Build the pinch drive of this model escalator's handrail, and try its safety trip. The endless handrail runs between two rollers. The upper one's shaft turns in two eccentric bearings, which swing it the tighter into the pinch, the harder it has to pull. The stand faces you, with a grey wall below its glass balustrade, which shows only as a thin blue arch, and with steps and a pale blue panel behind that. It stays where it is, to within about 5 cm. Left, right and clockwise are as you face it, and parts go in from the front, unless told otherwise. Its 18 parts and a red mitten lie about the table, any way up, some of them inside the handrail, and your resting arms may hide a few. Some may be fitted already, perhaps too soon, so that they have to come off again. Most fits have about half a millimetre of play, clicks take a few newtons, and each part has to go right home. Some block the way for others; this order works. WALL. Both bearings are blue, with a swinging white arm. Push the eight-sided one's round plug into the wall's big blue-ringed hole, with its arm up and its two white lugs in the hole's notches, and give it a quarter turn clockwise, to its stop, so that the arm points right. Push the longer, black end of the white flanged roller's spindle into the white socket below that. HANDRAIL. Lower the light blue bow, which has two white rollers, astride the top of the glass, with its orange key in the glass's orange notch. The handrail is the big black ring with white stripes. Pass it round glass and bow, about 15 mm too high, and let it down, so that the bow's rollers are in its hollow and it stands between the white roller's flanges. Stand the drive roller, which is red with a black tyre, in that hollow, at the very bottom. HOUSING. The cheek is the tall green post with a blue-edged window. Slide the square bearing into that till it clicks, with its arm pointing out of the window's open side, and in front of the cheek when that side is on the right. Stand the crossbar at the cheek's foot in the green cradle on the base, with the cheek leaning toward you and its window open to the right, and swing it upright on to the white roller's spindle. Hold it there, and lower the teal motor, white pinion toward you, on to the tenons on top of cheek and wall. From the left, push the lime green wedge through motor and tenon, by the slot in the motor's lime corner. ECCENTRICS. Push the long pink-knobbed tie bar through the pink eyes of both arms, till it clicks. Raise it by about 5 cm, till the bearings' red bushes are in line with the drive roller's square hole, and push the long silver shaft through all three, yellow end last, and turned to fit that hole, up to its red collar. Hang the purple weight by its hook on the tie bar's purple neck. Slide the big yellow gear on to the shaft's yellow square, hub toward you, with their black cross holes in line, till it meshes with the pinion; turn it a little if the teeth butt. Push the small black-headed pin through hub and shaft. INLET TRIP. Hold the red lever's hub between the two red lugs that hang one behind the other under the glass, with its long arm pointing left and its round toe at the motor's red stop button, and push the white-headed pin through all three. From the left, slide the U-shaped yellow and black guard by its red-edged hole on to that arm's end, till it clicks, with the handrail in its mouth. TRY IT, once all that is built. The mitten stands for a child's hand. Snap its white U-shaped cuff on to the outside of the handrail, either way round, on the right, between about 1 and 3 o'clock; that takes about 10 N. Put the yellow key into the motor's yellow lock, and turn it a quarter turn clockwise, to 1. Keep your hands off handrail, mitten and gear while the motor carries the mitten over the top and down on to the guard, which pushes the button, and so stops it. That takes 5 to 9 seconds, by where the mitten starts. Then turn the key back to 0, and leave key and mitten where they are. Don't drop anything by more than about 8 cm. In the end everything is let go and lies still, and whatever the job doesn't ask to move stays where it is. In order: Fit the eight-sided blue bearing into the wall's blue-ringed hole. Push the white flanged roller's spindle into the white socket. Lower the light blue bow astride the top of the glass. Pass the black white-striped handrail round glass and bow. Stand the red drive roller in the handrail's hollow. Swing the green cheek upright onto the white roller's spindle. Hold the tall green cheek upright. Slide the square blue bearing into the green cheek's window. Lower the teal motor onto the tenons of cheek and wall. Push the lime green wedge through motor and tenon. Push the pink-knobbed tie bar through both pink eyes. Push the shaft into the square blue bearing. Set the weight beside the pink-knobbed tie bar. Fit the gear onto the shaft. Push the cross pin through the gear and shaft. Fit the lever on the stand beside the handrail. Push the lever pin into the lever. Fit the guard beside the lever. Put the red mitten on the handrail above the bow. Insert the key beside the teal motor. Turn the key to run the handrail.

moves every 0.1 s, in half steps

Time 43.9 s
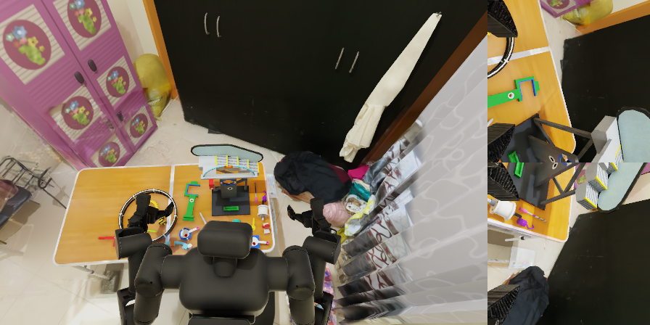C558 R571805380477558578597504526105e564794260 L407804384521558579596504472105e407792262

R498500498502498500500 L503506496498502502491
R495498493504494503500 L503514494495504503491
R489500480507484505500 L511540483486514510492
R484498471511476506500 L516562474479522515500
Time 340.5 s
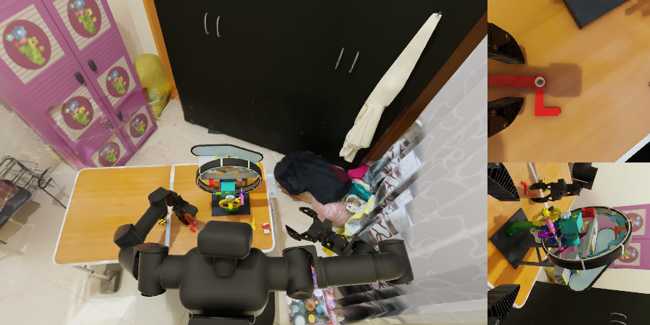C558 R557801362427526563565500576105e620717291 L428880383523597487448500414046e391780320

hold
L500500500500500500460
L500500498500500500460
L498502498500500500465
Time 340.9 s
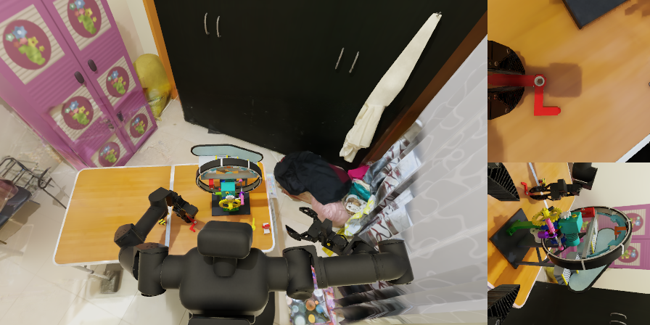C558 R557801362427526563565500576105e620717291 L429880384523597487448501415016e391780321

L498502498500500500484
L498502498500500500486
L498502498500500500486
L498502498500500500486
L498492498
L496480499
L495448505
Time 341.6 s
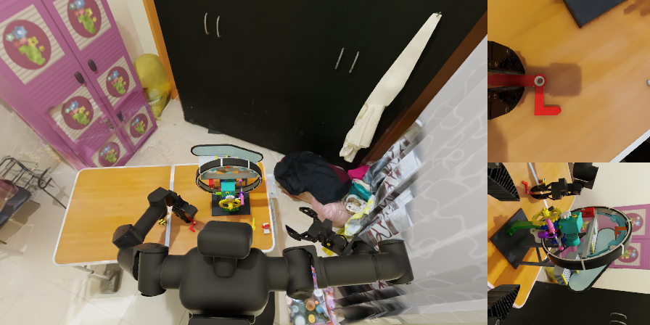C558 R557801362427526563565500576105e620717291 L428877383522597486448500415016e390779319

L495424509
L494430511
L497444508
L499470504
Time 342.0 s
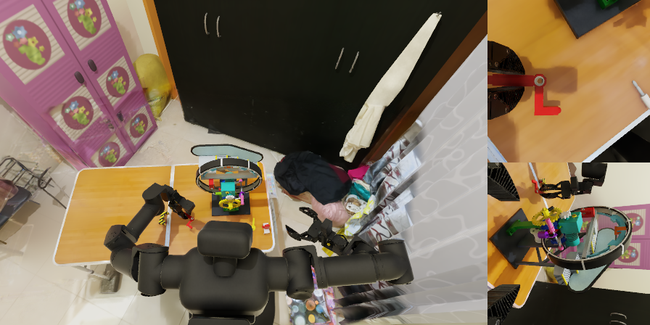C558 R557801362427526563565500576105e620717291 L426866384522597487448500414016e384776317

L501488504
L504496501
L504498501
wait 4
R492508499502496498460
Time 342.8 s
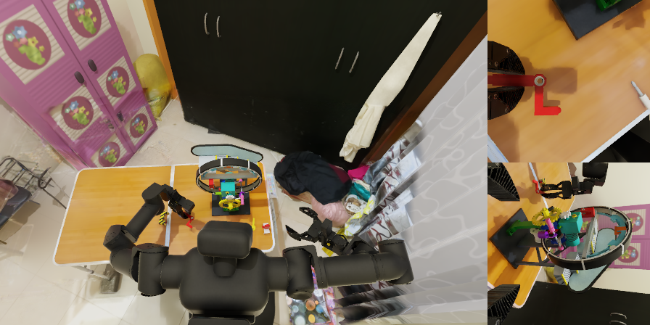C558 R557801362426526562565500576103e620718291 L426865384523597487448501415016e384776317

R482514497503492496460
R458532498505484493460
R438548497507476491461
R421558498510470487476
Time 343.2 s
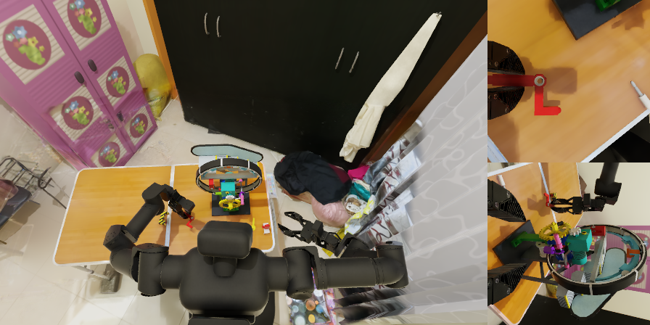C558 R546810359420530551552494585053e620726290 L427865384523597487448501415016e384776317

R413566499513466484486
R403568501517462480500
R397570498520460477500
R399562499520460473500
